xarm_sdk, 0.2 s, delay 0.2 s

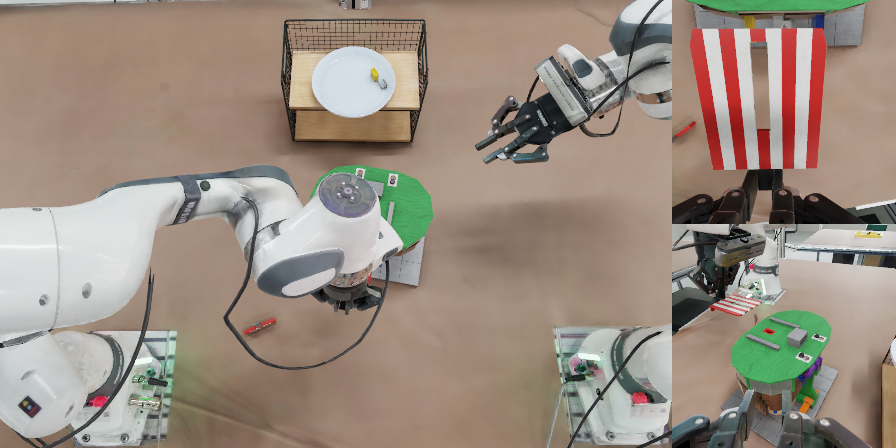R 364 -229 280, -27 82 -50, 95 32 1, 23. L 93 39 212, -21 4 -98, -21 -98 1, 13. Camera -41 28 1065, 32 2 -95, -1 -100 -3
right.set_servo_cartesian([364.4, -229.5, 279.9, 178.6, -59.7, 109.8])
right.set_gripper_position(238)
left.set_servo_cartesian([92.9, 38.9, 212.0, 179.6, 12.4, -12.2])
left.set_gripper_position(128)

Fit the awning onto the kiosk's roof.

right.set_servo_cartesian([364.5, -229.5, 279.9, 178.6, -59.7, 109.8])
right.set_gripper_position(242)
left.set_servo_cartesian([101.2, 24.0, 201.8, 179.3, 14.5, -12.2])
left.set_gripper_position(0)
